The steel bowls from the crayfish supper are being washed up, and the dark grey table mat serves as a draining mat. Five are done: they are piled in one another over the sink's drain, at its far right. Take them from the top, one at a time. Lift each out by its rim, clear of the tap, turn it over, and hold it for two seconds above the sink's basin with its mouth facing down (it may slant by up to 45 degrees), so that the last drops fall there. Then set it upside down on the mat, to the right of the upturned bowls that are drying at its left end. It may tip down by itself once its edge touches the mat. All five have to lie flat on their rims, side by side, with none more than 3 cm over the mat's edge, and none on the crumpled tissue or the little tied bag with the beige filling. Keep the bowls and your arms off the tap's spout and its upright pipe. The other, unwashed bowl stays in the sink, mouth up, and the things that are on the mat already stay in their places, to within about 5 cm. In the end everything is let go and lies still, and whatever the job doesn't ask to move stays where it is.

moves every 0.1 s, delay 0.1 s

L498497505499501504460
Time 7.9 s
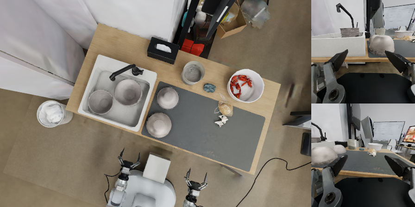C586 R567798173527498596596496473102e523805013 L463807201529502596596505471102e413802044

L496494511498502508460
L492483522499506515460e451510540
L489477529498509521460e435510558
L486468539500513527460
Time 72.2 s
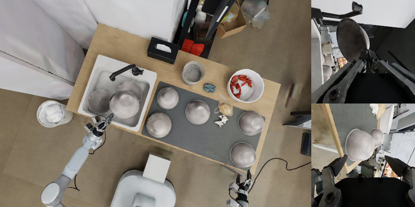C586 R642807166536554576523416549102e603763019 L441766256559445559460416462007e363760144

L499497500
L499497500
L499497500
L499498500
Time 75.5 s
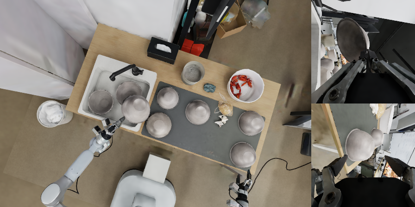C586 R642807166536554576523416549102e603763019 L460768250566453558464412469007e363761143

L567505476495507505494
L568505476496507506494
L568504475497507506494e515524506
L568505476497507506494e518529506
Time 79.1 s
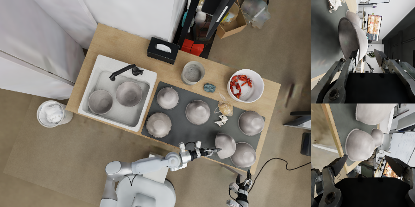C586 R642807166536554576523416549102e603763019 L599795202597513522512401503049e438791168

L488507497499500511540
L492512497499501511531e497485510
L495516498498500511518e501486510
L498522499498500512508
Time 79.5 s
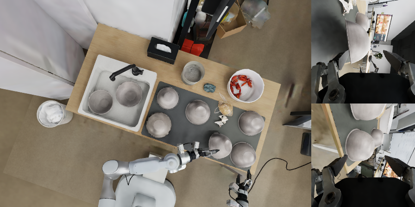C586 R642807166536554576523416549102e603763019 L595799201593529521528404506096e436787172

L501524499498500512500
L501527499498500511500
L499531500498500511500
L499527501498500512500
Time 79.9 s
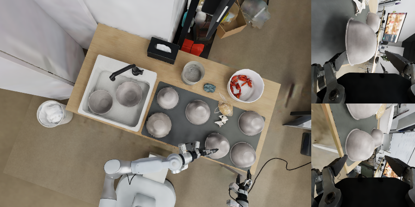C586 R642807166536554576523416549102e603763019 L594808201588544520543410509101e439783174

L501518501498500512500
L497502500499500506500e506498501
L489494499e493503499
L480489496
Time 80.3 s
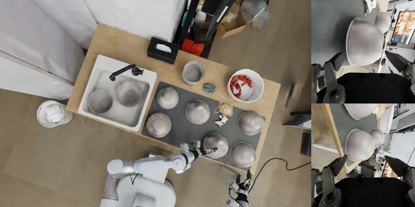C586 R642807166536554576523416549102e603763019 L593813201582555519554416510101e442780175

L476486494
L477484493
L479485493
L484489495e487507496
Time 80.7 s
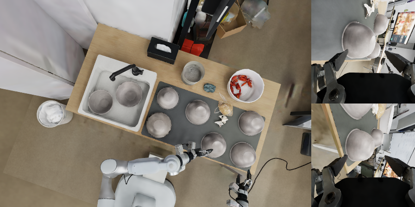C586 R642807166536554576523416549102e603763019 L584808199581555520554416511101e434780175

L488491497e492509495
L494497497
L497500499
L499502499
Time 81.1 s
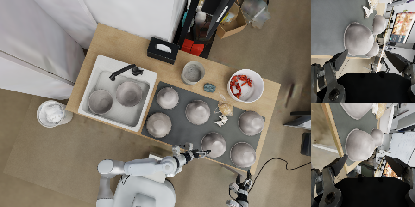C586 R642807166536554576523416549102e603763019 L580804198582554519553416511101e431782174

L499502500
L499503500
L499503500
L499502500
hold
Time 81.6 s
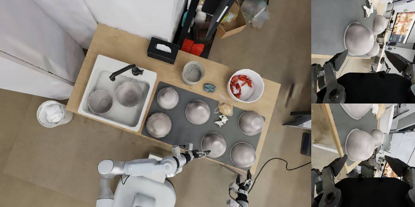C586 R642807166536554576523416549102e603763019 L580805198582554519553416511101e431782174

hold
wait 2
L492499504504502502460
L483497508508504503460
L469494517515507505460
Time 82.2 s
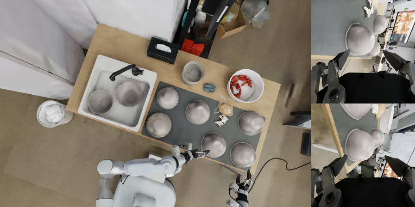C586 R642807166536554576523416549102e603763019 L578805199581555520555417507083e428781174

L460492520520509506460
L449489526525512507460e454482499
L443489526528516508467e449482495
L440488529528516508482
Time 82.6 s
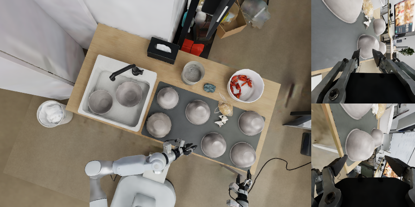C586 R642807166536554576523416549102e603763019 L560803208579556524561426472030e413774175

L440488530528516509493
L440488528527516510500
L440488528527515510500
L440488529527515510500
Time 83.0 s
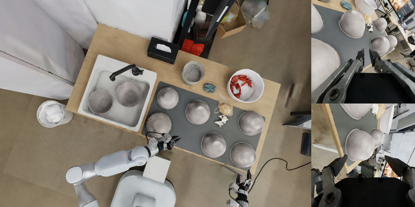C586 R642807166536554576523416549102e603763019 L535798221578555529558454433018e392763171

L440489529526515511500
L439489530526513513500e466464482
L438489532526512515500e470465481
L439490531525512517500
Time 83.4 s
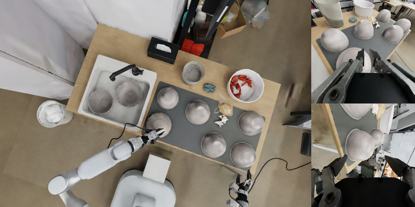C586 R642807166536554576523416549102e603763019 L510794233575556534545494411018e377752163

L439491531524511518500
L439493531522511521500
L438495531521510523500
L439498532519511524500
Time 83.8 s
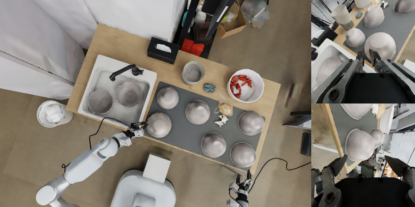C586 R642807166536554576523416549102e603763019 L485791245564564543524536410018e369742156

L438504531517512525500
L438509531515513526500
L438513530513514526500
L446516527510514523500
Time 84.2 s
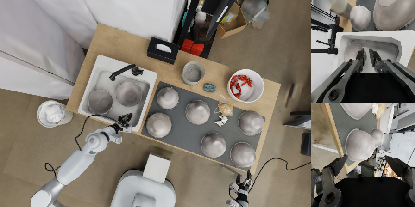C586 R642807166536554576523416549102e603763019 L461794258547573549488560421018e366738153

L451517525508513519500e501504501
L464514518506510514500e501506501
L476512512503508509500
L490506505501504504500
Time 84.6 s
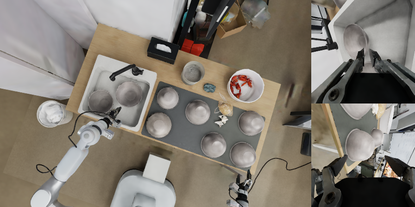C586 R642807166536554576523416549102e603763019 L443799266537578550459562433018e366738153

L496503502
L501502499
L502502499
L502502499
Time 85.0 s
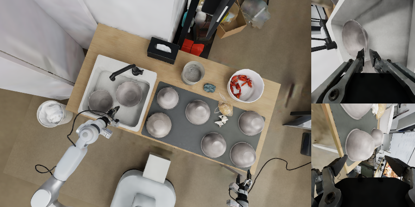C586 R642807166536554576523416549102e603763019 L441800268536579550457562434018e366738153

L502501499
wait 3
L502504502
L504508505
L504513507
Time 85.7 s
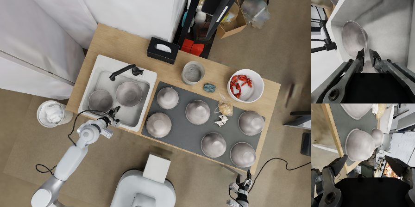C586 R642807166536554576523416549102e603763019 L442801268536579550457562434018e367738154

L504515509
L503514509
L503512508
L501510507
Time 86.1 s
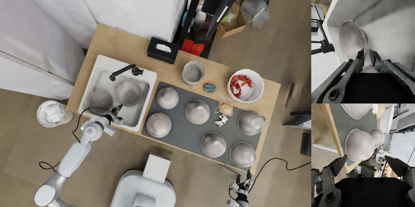C586 R642807166536554576523416549102e603763019 L445806271537579550457562434018e369739157

L501509506
L499505504
L499502502
L498500501
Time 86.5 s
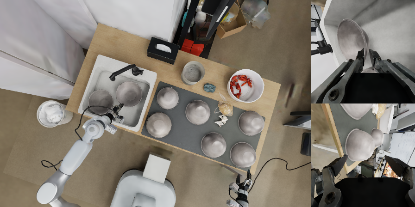C586 R642807166536554576523416549102e603763019 L446809272536579550457562434018e371740159

hold
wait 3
L499500501500501500482
L499500501500501500482
L499500501500500501490
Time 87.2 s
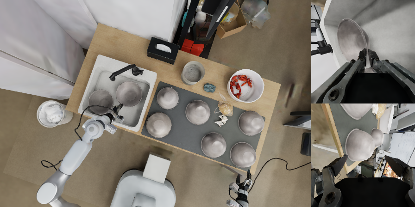C586 R642807166536554576523416549102e603763019 L445809273537579550456562435009e371740159

L501500500500500500493
L501500500500500500493
L501500500500500500494
hold
L501490499
L501481499
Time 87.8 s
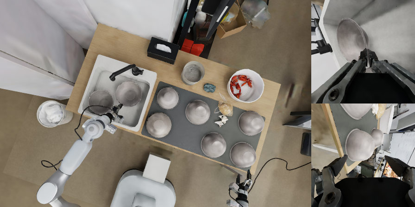C586 R642807166536554576523416549102e603763019 L445809272536579549456561434007e371740159

L500465500
L496453500
L493444489501496497494
L492442477499493494494
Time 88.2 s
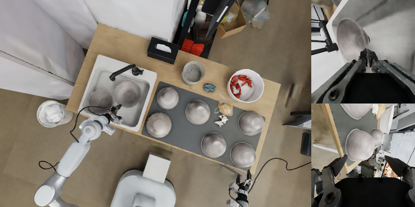C586 R642807166536554576523416549102e603763019 L444797270536580549457560433007e369737157

L501455472497484485494
L512468473496476477494
L516482474496476474494e481513472
L516486478497477472494e482513471
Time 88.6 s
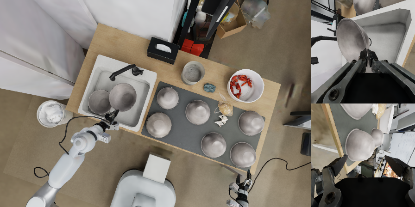C586 R642807166536554576523416549102e603763019 L445781261541573555492563423007e362736147

L514488482498479470494
L512488485499481469494
L510488487498483468494
L510487489497485467494
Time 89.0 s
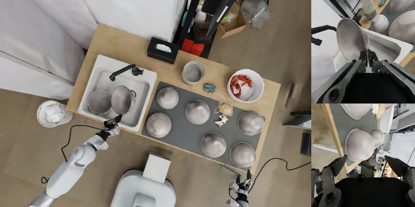C586 R642807166536554576523416549102e603763019 L451775255552553567544551426007e355739136

L508485492496488466494
L505485493495489465494
L500487495493491465494
L500488495492493465494
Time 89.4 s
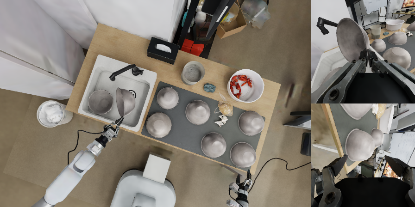C586 R642807166536554576523416549102e603763019 L455768252560528574574515434007e352738127

L496488498492495464494
L495490499492497464494
L490493501491499465494
L488493502491501465494
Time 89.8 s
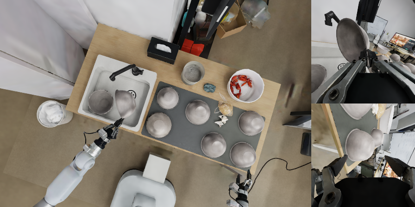C586 R642807166536554576523416549102e603763019 L455762250565503576572466439007e351738125

L485496504491503465494
L485499504490505465494
L482502506490507466494
L482503506491509466494
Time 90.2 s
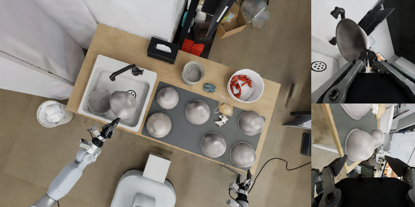C586 R642807166536554576523416549102e603763019 L450759250566478572538427444007e353740128

L481508508491512467494
L482511509491513467494e512532521
L482512512492513471494e514536519
L482511511494512474494
